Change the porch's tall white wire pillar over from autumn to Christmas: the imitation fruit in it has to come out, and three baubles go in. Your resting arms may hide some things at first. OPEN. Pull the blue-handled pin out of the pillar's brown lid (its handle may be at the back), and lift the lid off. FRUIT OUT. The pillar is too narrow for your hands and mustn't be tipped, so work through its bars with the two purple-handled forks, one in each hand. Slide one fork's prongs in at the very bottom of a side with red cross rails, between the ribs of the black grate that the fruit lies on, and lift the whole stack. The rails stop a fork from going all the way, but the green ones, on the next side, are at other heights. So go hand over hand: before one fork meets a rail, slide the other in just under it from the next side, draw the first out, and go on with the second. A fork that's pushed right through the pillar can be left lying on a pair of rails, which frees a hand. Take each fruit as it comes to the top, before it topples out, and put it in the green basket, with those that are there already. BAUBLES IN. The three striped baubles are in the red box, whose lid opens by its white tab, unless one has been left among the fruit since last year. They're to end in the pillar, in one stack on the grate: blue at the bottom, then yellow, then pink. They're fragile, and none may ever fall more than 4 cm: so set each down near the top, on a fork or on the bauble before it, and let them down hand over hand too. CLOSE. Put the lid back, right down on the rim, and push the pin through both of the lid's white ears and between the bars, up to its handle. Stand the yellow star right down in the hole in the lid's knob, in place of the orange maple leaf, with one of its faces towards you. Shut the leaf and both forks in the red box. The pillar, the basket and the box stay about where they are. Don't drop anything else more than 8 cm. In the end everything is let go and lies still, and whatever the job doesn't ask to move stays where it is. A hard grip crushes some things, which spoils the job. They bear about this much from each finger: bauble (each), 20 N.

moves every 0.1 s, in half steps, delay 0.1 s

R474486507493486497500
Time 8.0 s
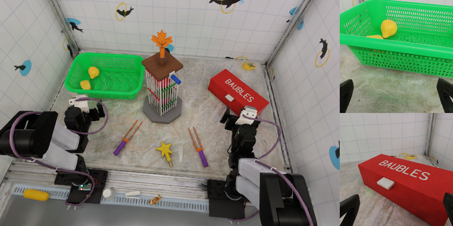C559 R579673355523514596597503476096 L412687376492526596599496509096

R446472515488472496500
R448468519490472495500
R433460521484462493494
R422470516474458493494
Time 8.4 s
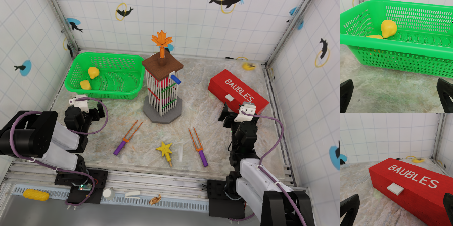C559 R574668357515514598599502484095 L412687376492526596599496509096

R407450509470450490488
R398430503472448489488
R399434490466448488488
R401444477459450488488
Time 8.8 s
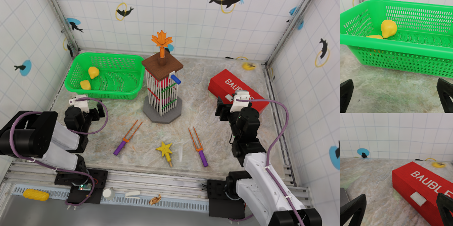C559 R564658360498522598600498503080 L412687376492526596599496509096

R402442465457452487488
R402436460457454487488
R401436458455456485488
R402438457453456485488
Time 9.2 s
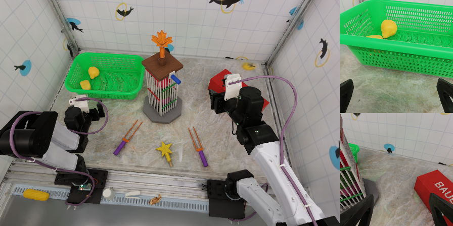C559 R547639358474536590595495530060 L412687376492526596599496509096

R399454459452458483488
R398464458451460481488
R415486466457468484491
R442492472468476487500
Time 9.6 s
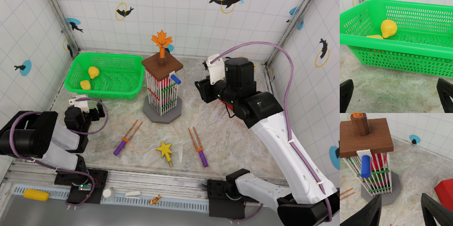C559 R529627356459555573586497551043 L412687376492526596599496509096

R464498480478484491500
R470498486484488493500
R470490490489488497500
R476488492492490498500
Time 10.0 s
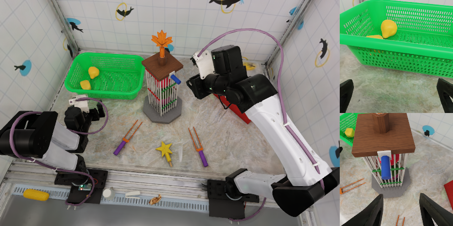C559 R523626355458565563582498557040 L412687376492526596599496509096

R477486493494490499500
R477486493496490500500
R477486493496490500500
R476484496496490500500
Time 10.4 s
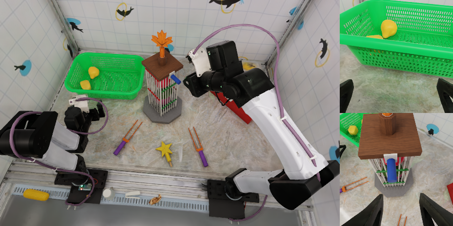C559 R520625356457567561581499559040 L412687376492526596599496509096

R480486494497490499500
R484490493498492501500
R489492490498494501500
R490492492498494501500
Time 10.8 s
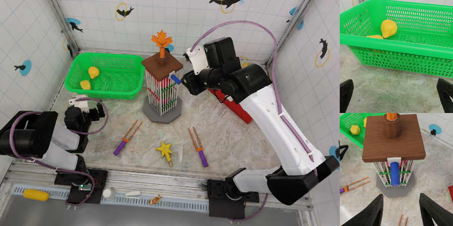C559 R519625356456567559580499560040 L412687376492526596599496509096

R490492492498494501500
R491490494
R492492495
R495496496
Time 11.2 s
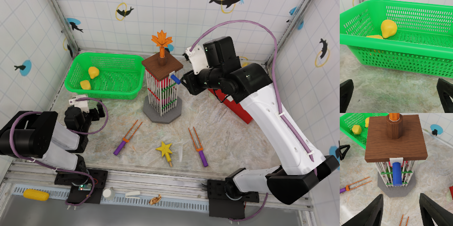C559 R518624355455568559579500561040 L412687376492526596599496509096

R496500498
hold
hold
hold
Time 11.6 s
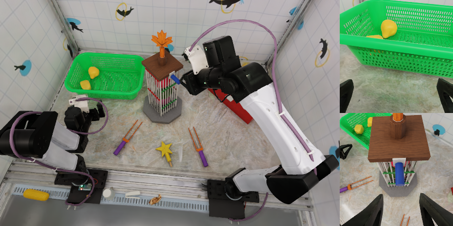C559 R517624355454568557578500562040 L412687376492526596599496509096

hold
R485506521507498503500
R469514541510496505500
R469514541510496505500
R468530544508496505500
R472536539504496502500
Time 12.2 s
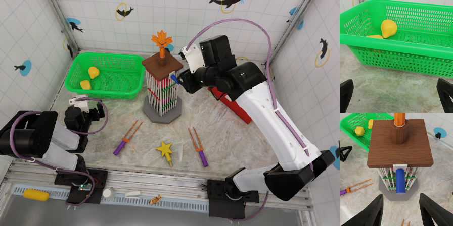C559 R515625358453567558577500564040 L412687376492526596599496509096

R475532535
R476532534
R480530529504500502500
R483526525
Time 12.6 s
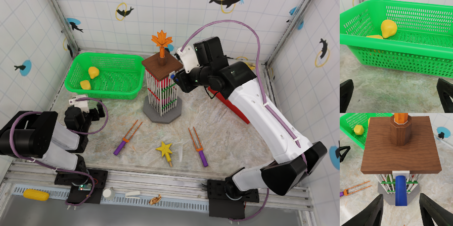C559 R512630362452567557576500565040 L412687376492526596599496509096

R487520520
R488520519
R488520519501502502500
R488524519
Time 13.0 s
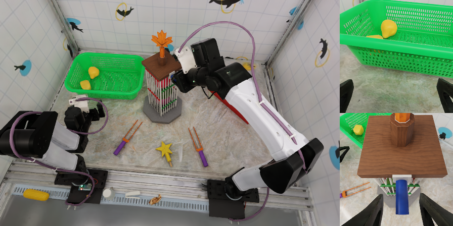C559 R511632363452567557576500565040 L412687376492526596599496509096

R489526521
R492520517
R494516513501502502500
R496518509
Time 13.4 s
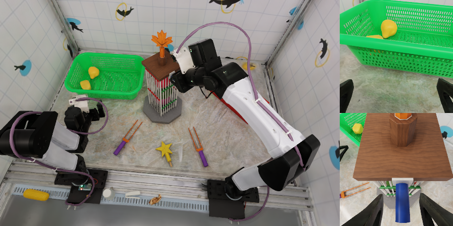C559 R510634365452568556576500565040 L412687376492526596599496509096

R495516508
R497516507
R497514507
R498514508
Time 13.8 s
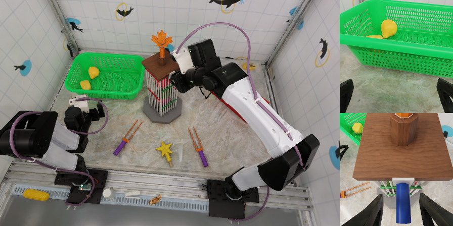C559 R509634365452568556576500565040 L412687376492526596599496509096

R498512508
R498512508
R498508508
R499500506
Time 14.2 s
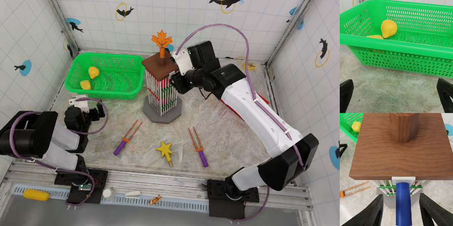C559 R509636365452568555576500565040 L412687376492526596599496509096

R499496506
hold
hold
hold
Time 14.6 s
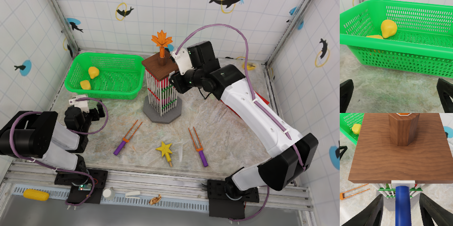C559 R509636366452567556576500565040 L412687376492526596599496509096

hold
R502502499499502498494
R502502499499502498494
R503502501499500498488
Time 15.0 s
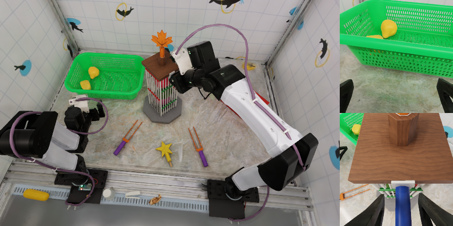C559 R509636366452567556576500565036 L412687376492526596599496509096

R503502501499500498488
R503502501499500498488
R503502501499500498488
R504502500499500498488
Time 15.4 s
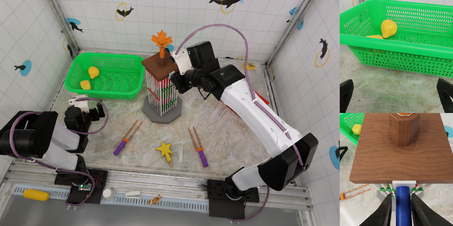C559 R509636366452567556576500565019 L412687376492526596599496509096

R503502501499500498491
R502502499499500498492
R501502497499500498495
R502502499499500498495
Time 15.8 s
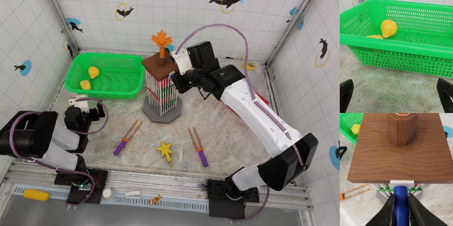C559 R509636366452567557576500565015 L412687376492526596599496509096

R508502490499500498504
R515504479498498497500
R523504469
R530506458
R537506446
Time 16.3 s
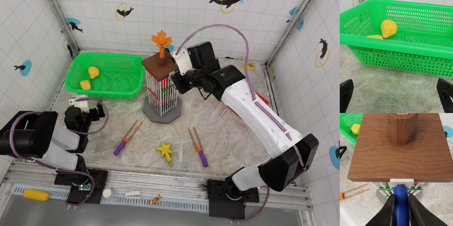C559 R509636366452567557576500565015 L412687376492526596599496509096

R539506442
R541508441494496499500
R539508442494496499500
R539508442494496499500
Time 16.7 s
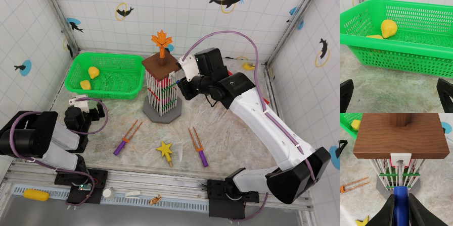C559 R515636359453567557577499564015 L412687376492526596599496509096

R538508441494496499500
R538508441496496500500
R538508441496496500500
R537510442496494500500
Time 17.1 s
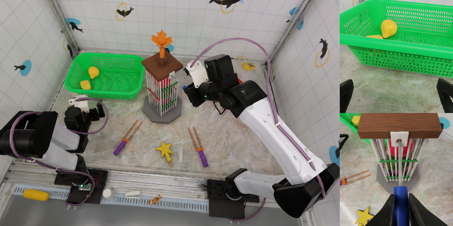C559 R520636352453567557577499564015 L412687376492526596599496509096

R535510443494494499500
R534510441494494499500
R532510442494494499500
R522510453496494500500
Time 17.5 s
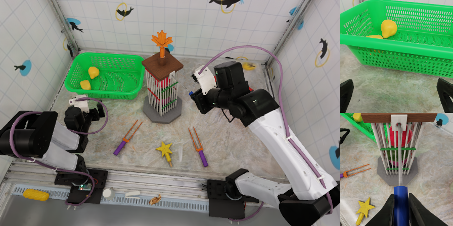C559 R525636346453568557577499564015 L412687376492526596599496509096

R520510457496494500500
R518510461496494500500
R519510459496494500500
R517510463496494500500
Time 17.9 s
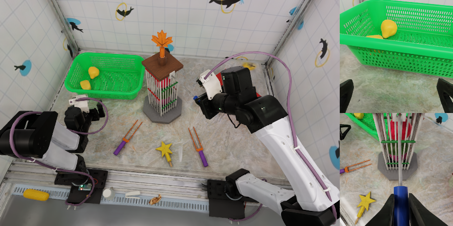C559 R529636342453568557577499564015 L412687376492526596599496509096

R515508467
R512504471499496503500
R512500474
R514498473502498503500
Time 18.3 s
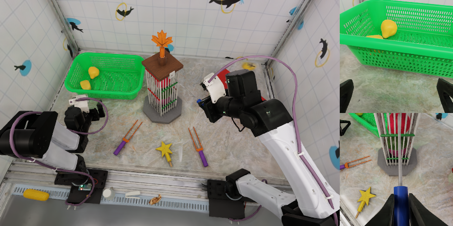C559 R531637339454569556577499564015 L412687376492526596599496509096

R510498475
R505500478
R504502483
R501504487
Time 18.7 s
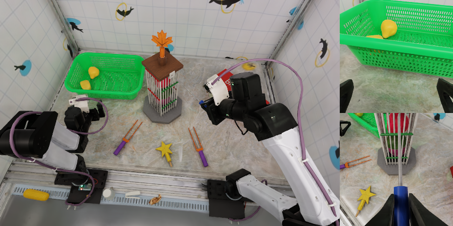C559 R533636337454568557577499564015 L412687376492526596599496509096

R501502487
R499502487
R499502487
R499502487
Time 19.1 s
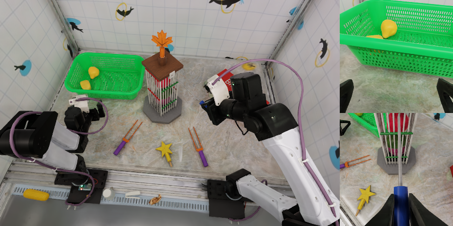C559 R533636337454568557577499564015 L412687376492526596599496509096

R499500491
R500500496
hold
hold
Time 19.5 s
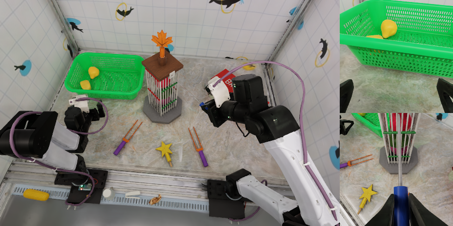C559 R533636335452568556576500565015 L412687376492526596599496509096

hold
R511526495506492501500
R521554489511482503500
R518546491514482503500
R512534504518482503500
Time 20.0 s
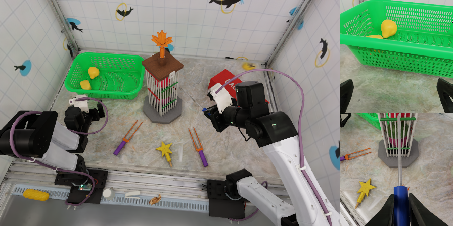C559 R538644333452570554576501565015 L412687376492526596599496509096

R510526520521484503500
R519540526520490502500
R524546530520492502500
R520546535520492502500
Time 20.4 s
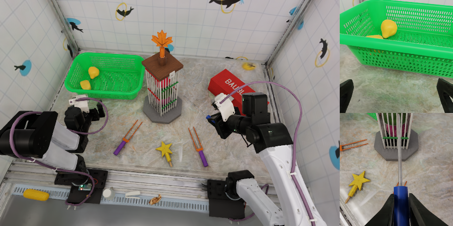C559 R542655333451569553574500568015 L412687376492526596599496509096

R520544539522492501500
R519544542521492499500
R521546546519494497500
R521546546519494497500
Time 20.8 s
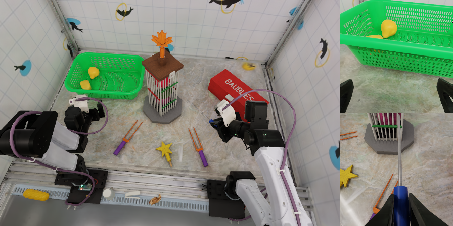C559 R547666336451567556574498567015 L412687376492526596599496509096

R521554546515496498500
R523558544513496499500
R521550541513496499500
R521550537511496498500
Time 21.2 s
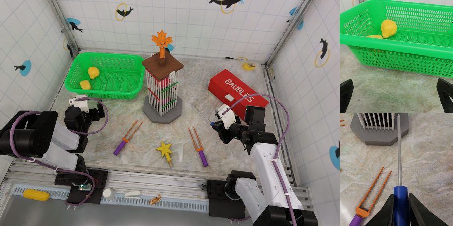C559 R552679340452568556575498566015 L412687376492526596599496509096

R520552532509496499500
R520546528509498499500
R518540524509498499500
R513528528511496498500
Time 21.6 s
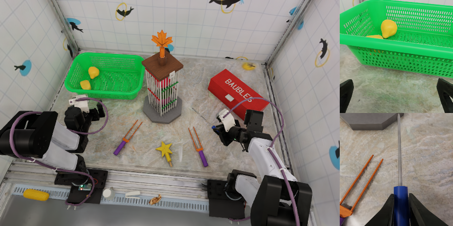C559 R556691341453570553575500566015 L412687376492526596599496509096

R512524530513496499500
R507528526512498500500
R506528520512498500500
R502522518510498501500
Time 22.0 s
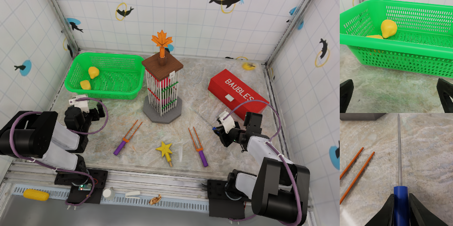C559 R558697343454570554576499565015 L412687376492526596599496509096

R502508518510498501500
R497504514507498500500
R495504508
R494512501499498503500
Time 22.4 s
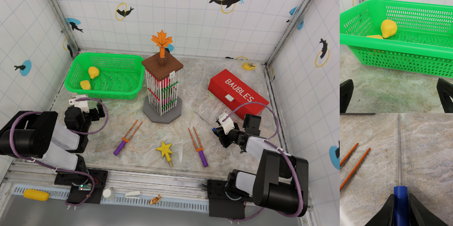C559 R558700344454570555576498565015 L412687376492526596599496509096

R493516497
R493516497496498505500
R493514497
R494510499
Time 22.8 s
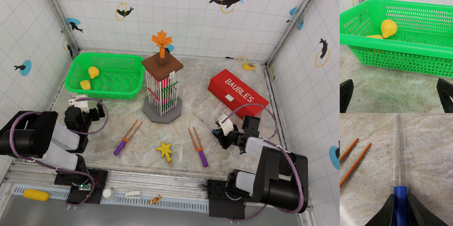C559 R558702343454571554576500565015 L412687376492526596599496509096

R495504503
R496498505
R496498505
R496498505
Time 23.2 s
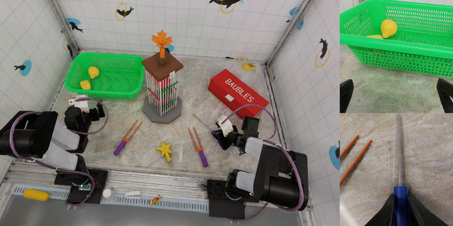C559 R558704342454571553576501565015 L412687376492526596599496509096

R496498505
R496498505
hold
hold
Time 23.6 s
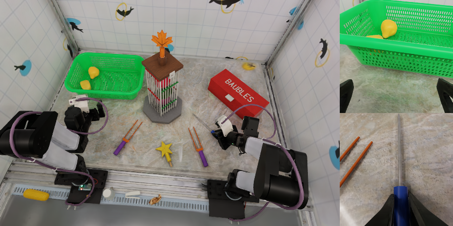C559 R558704342453570553575501566015 L412687376492526596599496509096

hold
hold
hold
R500500500497500499521
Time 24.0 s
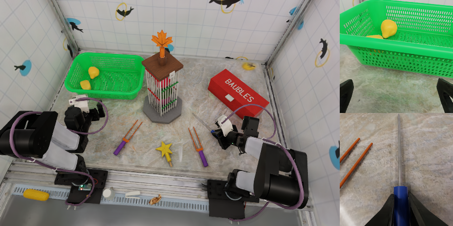C559 R557703343452570554575500566015 L412687376492526596599496509096

R500500500497500499521
R500500500497500499514
hold
hold
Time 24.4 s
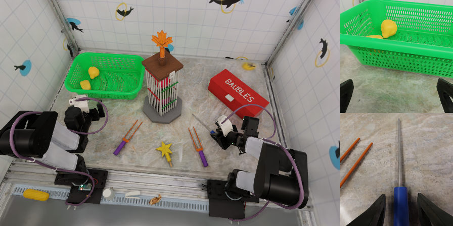C559 R557703343452570553575501566035 L412687376492526596599496509096

hold
R500486474488500503500
R499474449476500508500
R495436463485506510500
R491410482493510511500
R471390502502512515500
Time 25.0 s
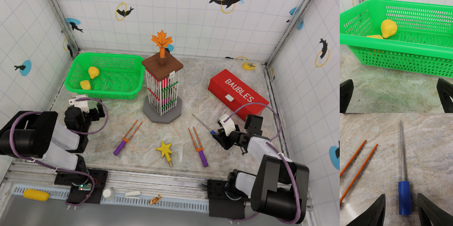C559 R558697340453571552576504565035 L412687376492526596599496509096

R455382514506512517500
R444378512508510516508
R451376512509512514508
R459372514512512511511
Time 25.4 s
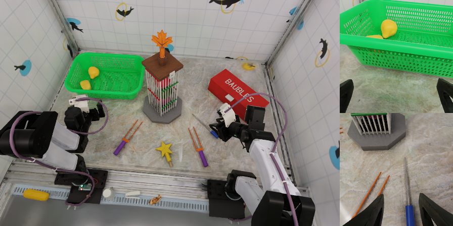C559 R552680343449564557576503565039 L412687376492526596599496509096

R462368514515512509507
R461366517516514511500
R462364522518516510500
R457364529519518512500
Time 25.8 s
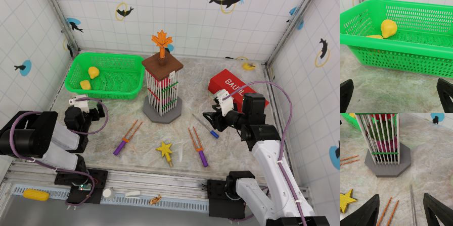C559 R541656345444554563575501566049 L412687376492526596599496509096

R455364538520520513500
R447374547521518515500
R441378556521516515500
R434382575525518517500
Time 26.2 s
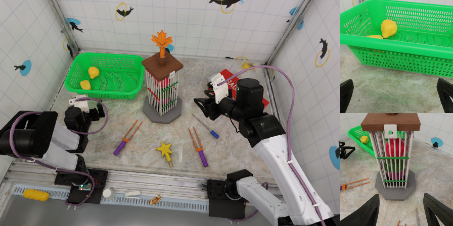C559 R530637348440545566574500567049 L412687376492526596599496509096

R428374588532520520500
R442394581531520519500
R462408564528518518500
R480422548524516516500
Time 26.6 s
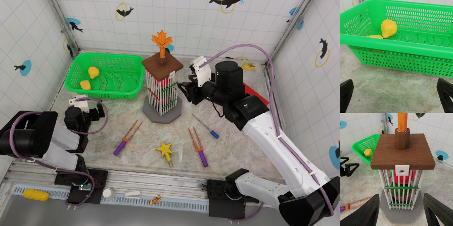C559 R516628357439541568574501567049 L412687376492526596599496509096

R486432537522514512500
R487438532521512511500
R488444529519510512500
R490446530519510512500
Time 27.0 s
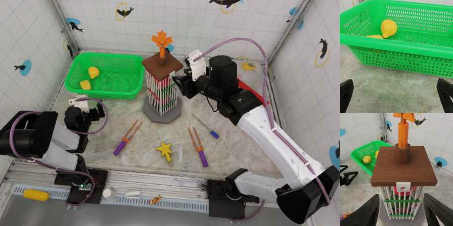C559 R512625360439538569575501566049 L412687376492526596599496509096

R491446527518510510500
R490444525518508510500
R490442525518508510500
R495446522518510510500
